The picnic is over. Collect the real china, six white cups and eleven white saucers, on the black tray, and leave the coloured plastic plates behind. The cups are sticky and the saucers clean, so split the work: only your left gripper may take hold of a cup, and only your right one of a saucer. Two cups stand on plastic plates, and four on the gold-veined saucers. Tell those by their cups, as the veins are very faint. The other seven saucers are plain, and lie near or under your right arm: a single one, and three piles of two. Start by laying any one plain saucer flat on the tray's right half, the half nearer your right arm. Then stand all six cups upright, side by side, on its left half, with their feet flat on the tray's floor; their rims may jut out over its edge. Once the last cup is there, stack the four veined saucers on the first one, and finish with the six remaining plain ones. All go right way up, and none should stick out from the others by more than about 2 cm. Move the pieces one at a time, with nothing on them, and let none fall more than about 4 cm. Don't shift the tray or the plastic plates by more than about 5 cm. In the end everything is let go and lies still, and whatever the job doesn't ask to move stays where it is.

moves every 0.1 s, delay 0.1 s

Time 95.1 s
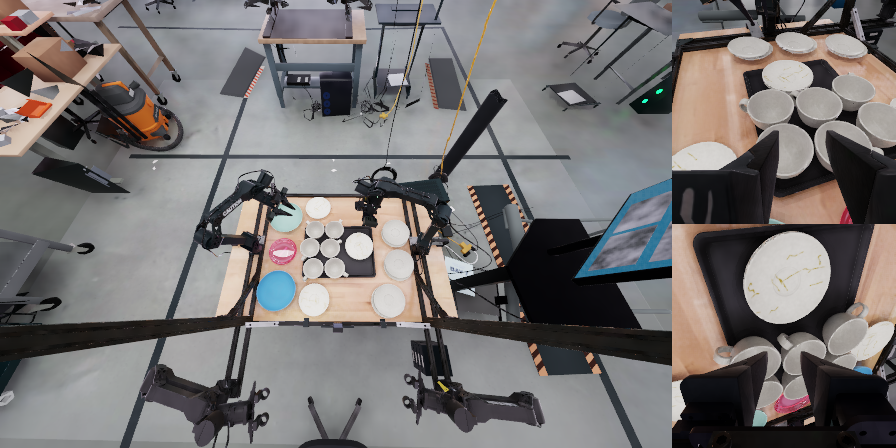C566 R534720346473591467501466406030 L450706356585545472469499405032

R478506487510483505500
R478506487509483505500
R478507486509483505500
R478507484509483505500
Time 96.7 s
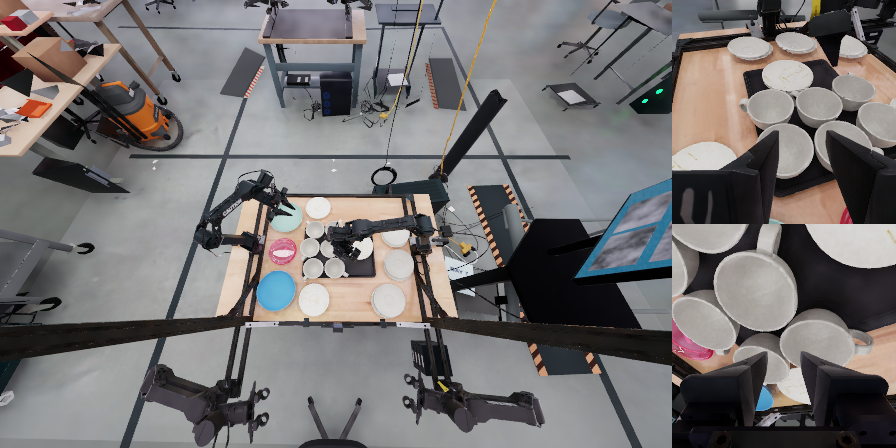C566 R500733311466593487581523446030 L450706356585545472469499405032

R490505481505490504500
R492505480505491504500
R490506474507488506500
R492506478505489504500
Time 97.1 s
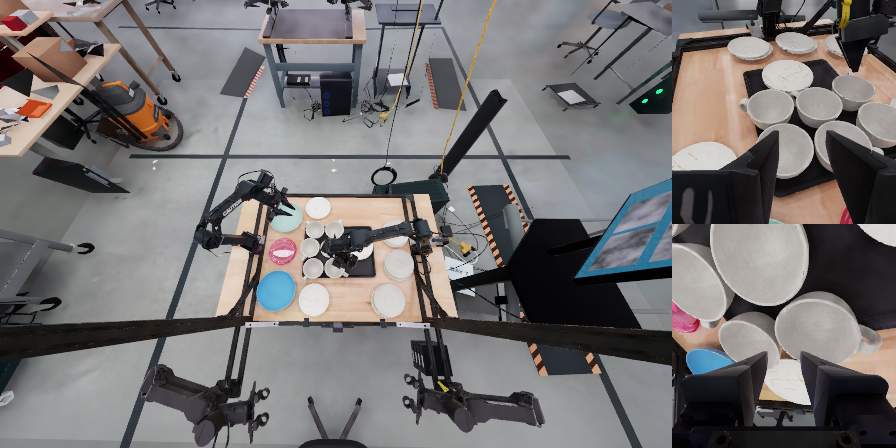C566 R496735301461591489587533463030 L450706356585545472469499405032

R492505478505490504500
R491506473506488506500
R494506475505490505500
R495506475505490505500
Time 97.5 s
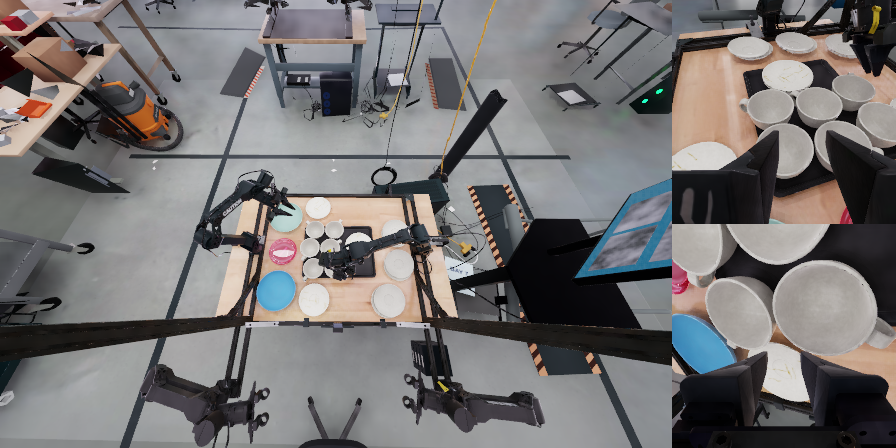C566 R493738291457590488590540481030 L450706356585545472469499405032

R494508472506488505500
R495507474506489505500
R496507473505490505500
R497508473505490506500
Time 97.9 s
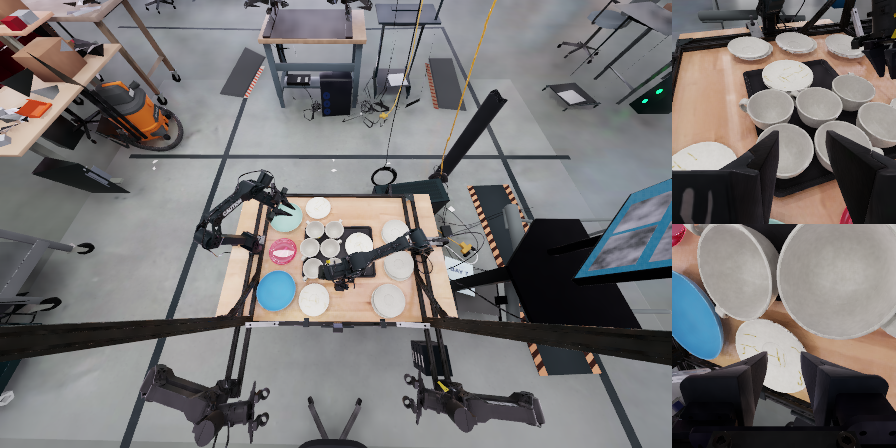C566 R491741281453588489588547495030 L450706356585545472469499405032

R498508472505490505500
R498508479504492504500
R498507484504494503500
R499506486503495503500
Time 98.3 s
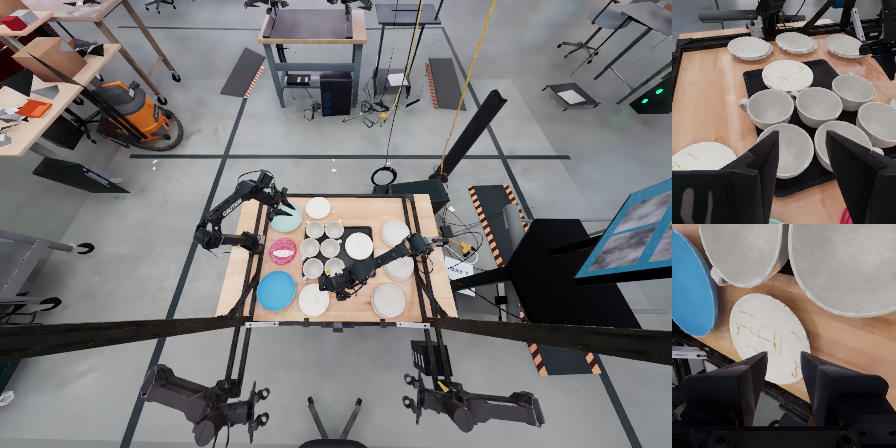C566 R491744271450585488585552509030 L450706356585545472469499405032

R500505488502495503500
R500503492501497502500
R500502493501497501500
R499502494501498501500
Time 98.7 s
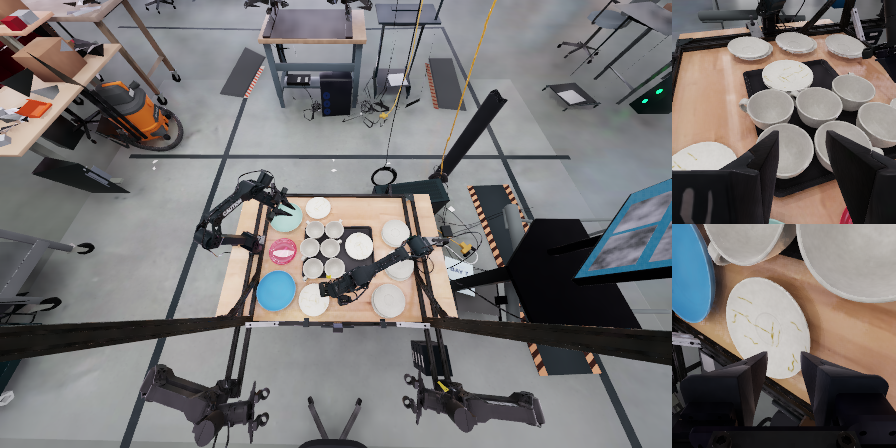C566 R491746267448585487583553515030 L450706356585545472469499405032

R499502495501498501500
R500502495
R499501496501498502500
R499502495
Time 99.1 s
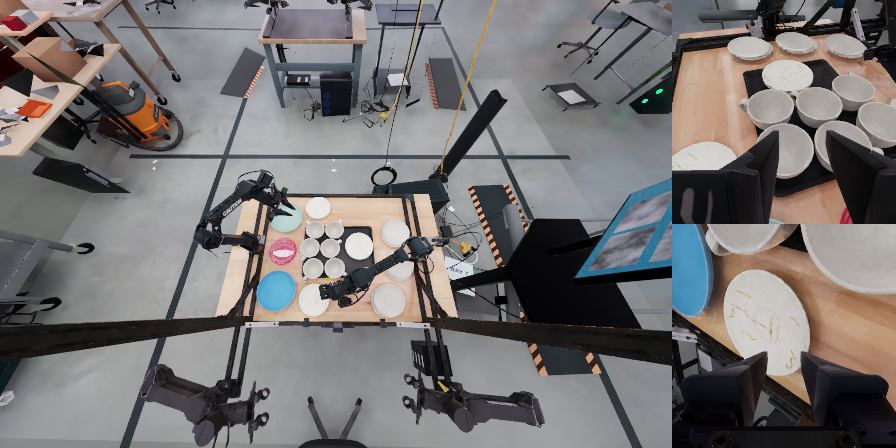C566 R491747265447584487582554517030 L450706356585545472469499405032

R500501497
hold
hold
hold
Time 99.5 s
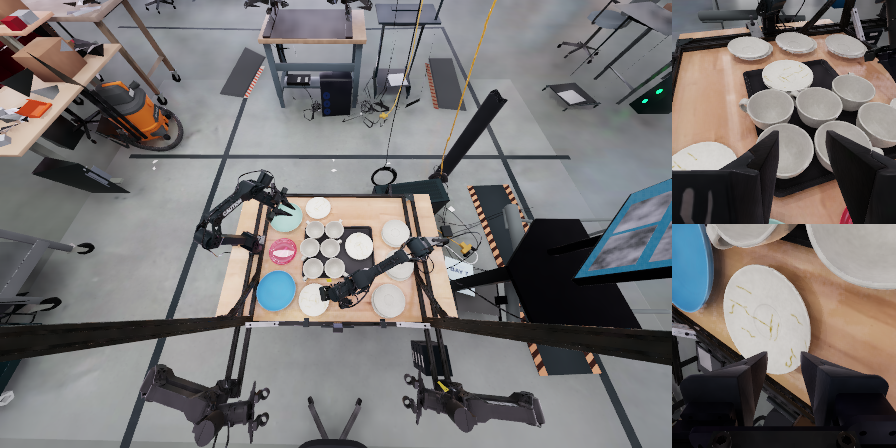C566 R491747265447584487581555519030 L450706356585545472469499405032

R499498500
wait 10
R500508500
R500514500
R500518501
R500517501
R500516500
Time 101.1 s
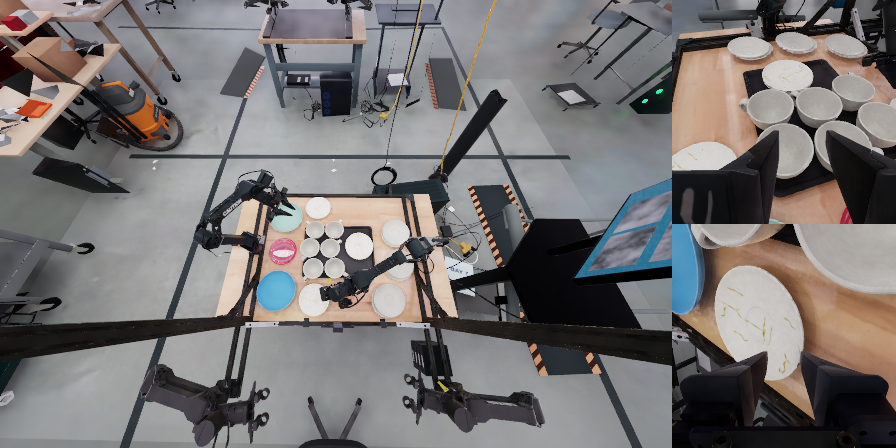C566 R491753265447584487581555519030 L450706356585545472469499405032

R501518499
R500517500
R498514500
R493511499
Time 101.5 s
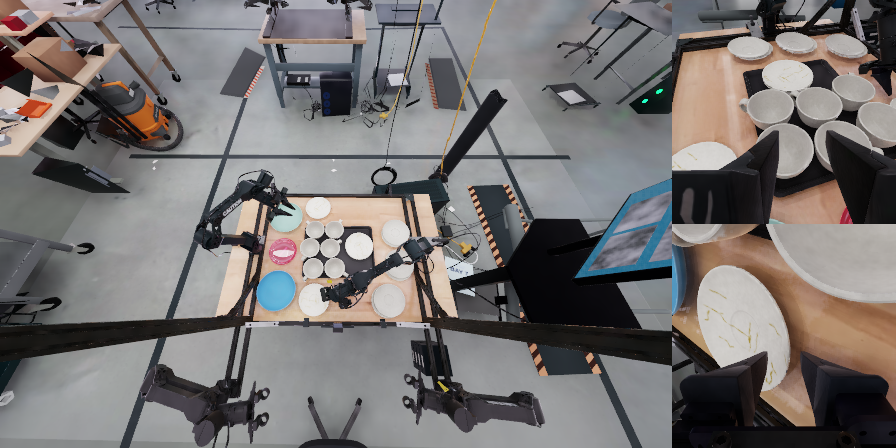C566 R491759265447584487581555519030 L450706356585545472469499405032

R489509497
R489506497500500500490
R491506498501499500490
R496505500500500500483
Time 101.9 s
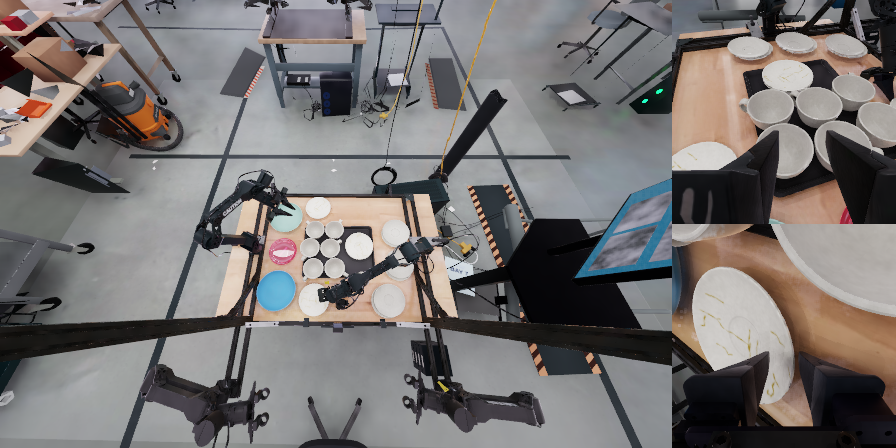C566 R487763264447584487581555519021 L450706356585545472469499405032

R502504500500500500488
R504503500500500500485
R503503500500500500489
R503495500500500499489
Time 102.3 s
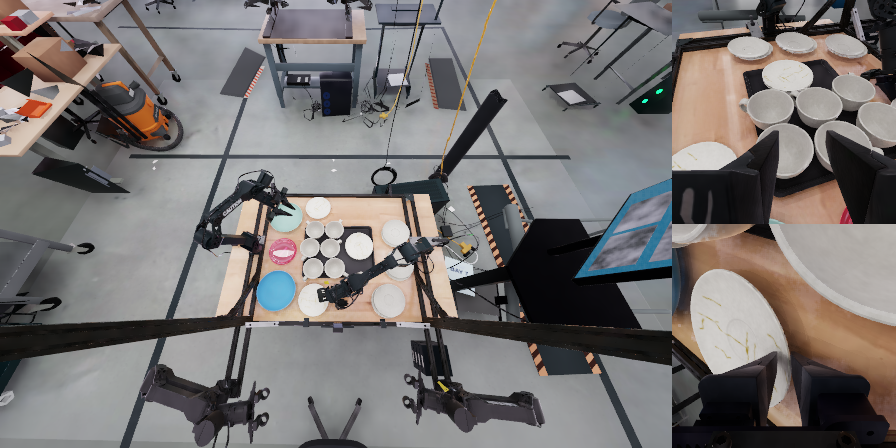C566 R487763264446583487581556519011 L450706356585545472469499405032

R502488500500499499490
R504468501
R508455503500500499492
R509445502500500500494
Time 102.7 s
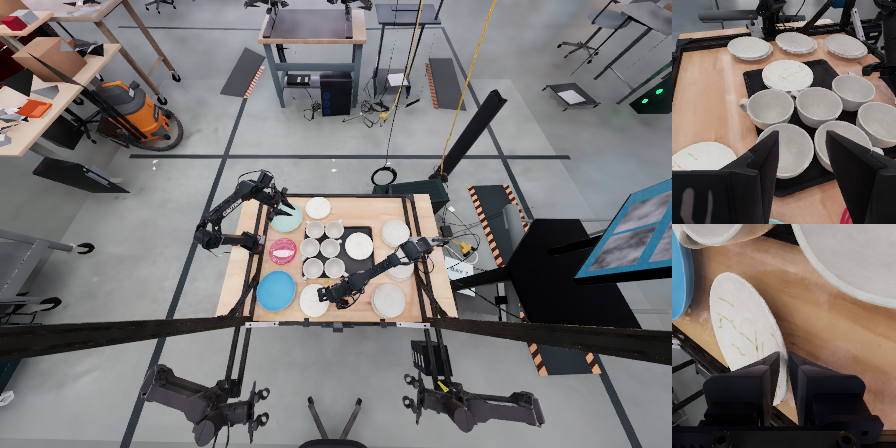C566 R489752264447584487582555519004 L450706356585545472469499405032

R510446503
R509443502
R508443502
R508444502
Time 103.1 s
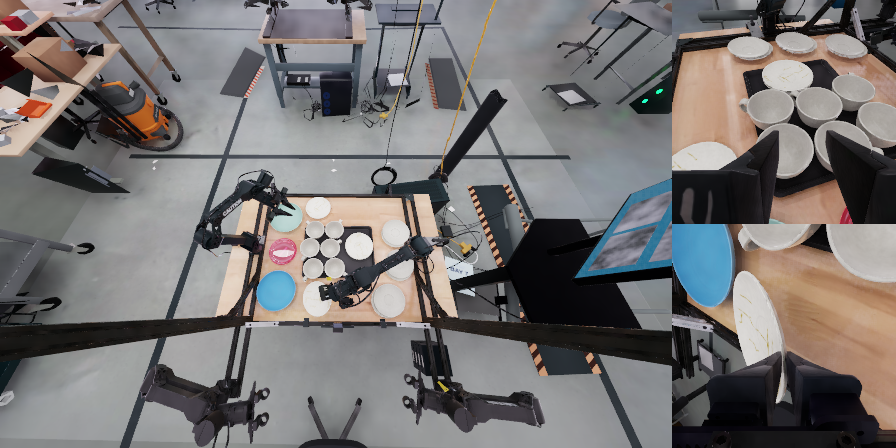C566 R492731265448584487582554519004 L450706356585545472469499405032

R509444503
R505465501
R502487500
hold
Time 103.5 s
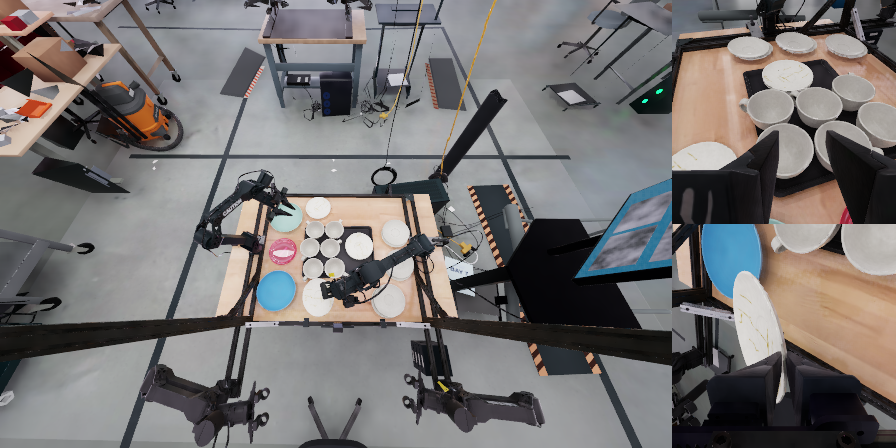C566 R494716265447584487582554519004 L450706356585545472469499405032

hold
hold
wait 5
R502500502500501500497
R505503505500505499497
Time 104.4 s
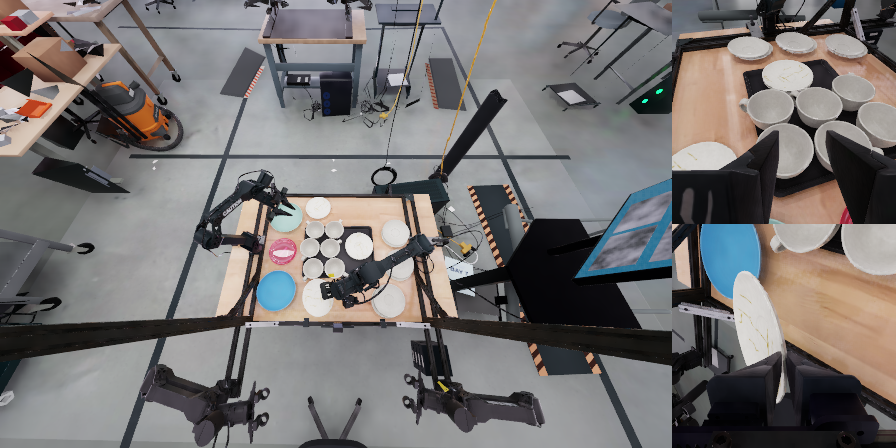C566 R494716265447584487582554519004 L450706356585545472469499405032

R511508510500510497497
R517511515501514497497
R523513521501518497497
R528516526502521497497
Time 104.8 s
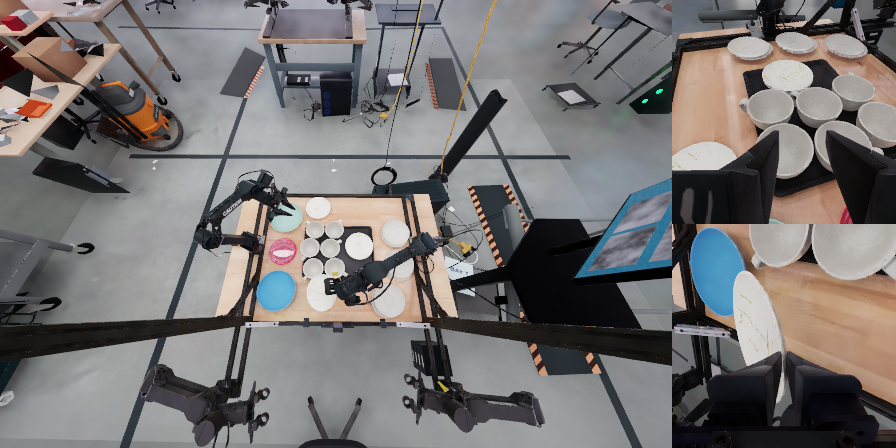C566 R501720272449586498586551505004 L450706356585545472469499405032

R532517530502524498497
R536518533503526499497
R539518537504527501497
R541517539504527503497
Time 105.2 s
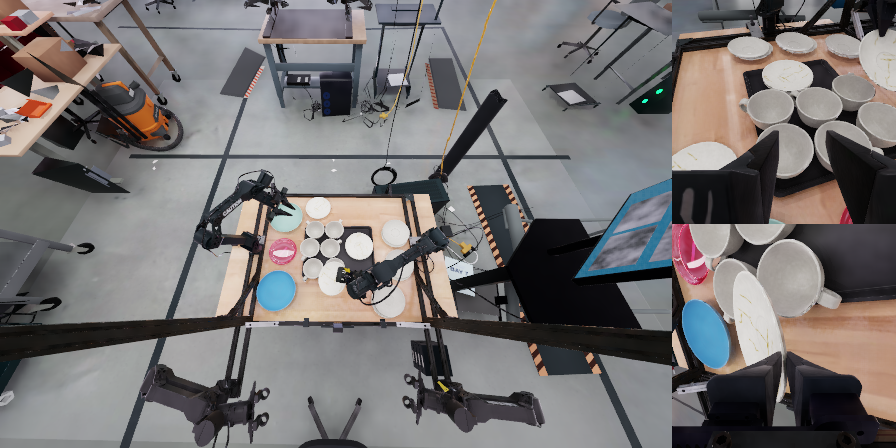C566 R515726285452586519583551477004 L450706356585545472469499405032

R541516539505525505497
R540514540505524507497
R540513539505522508497
R537511537505520509497
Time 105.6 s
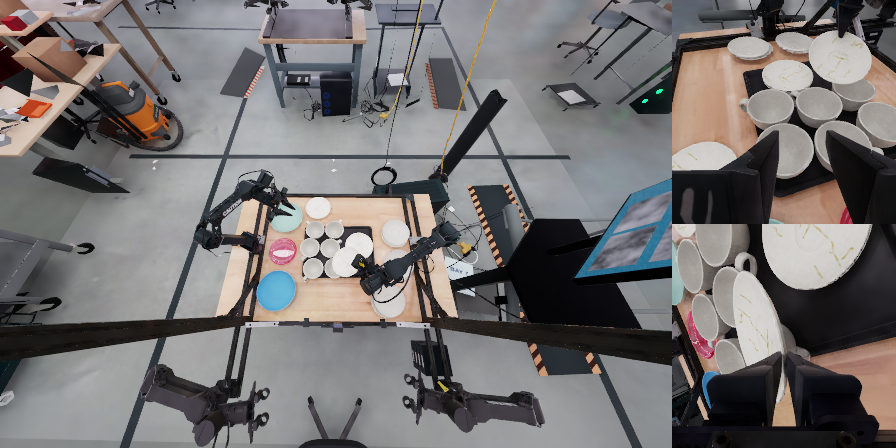C566 R532731302454579541566561455004 L450706356585545472469499405032

R533509533505518510497
R529508529505514509497
R523506524504511508497
R517504518503507506497
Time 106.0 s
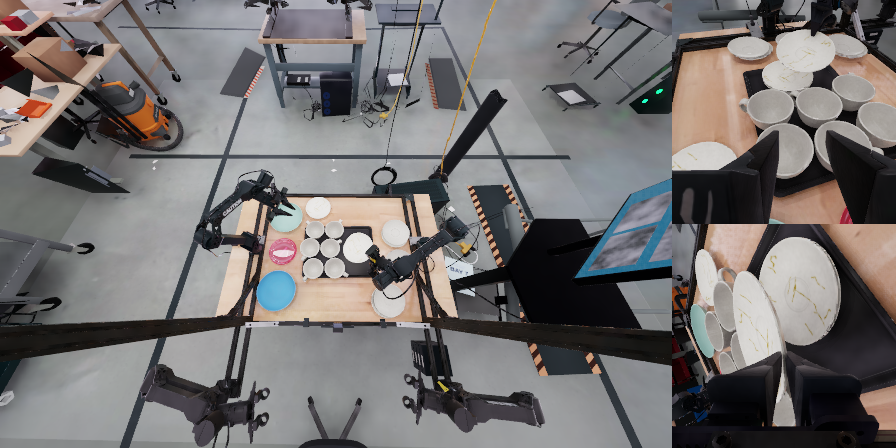C566 R544734314454570555547571448004 L450706356585545472469499405032

R510502511502504504497
R504501504
hold
hold
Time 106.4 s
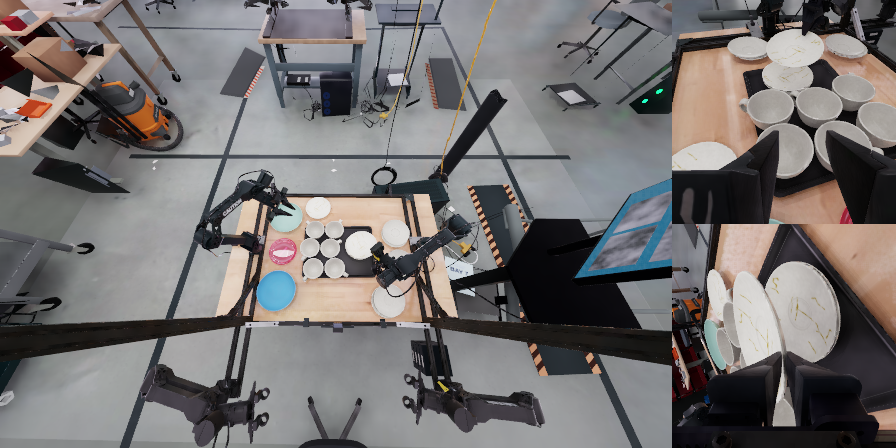C566 R546734316454568557543574447004 L450706356585545472469499405032

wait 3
R500508503
R499516506499501500497
R499520507498500500497
R500520507498500500497
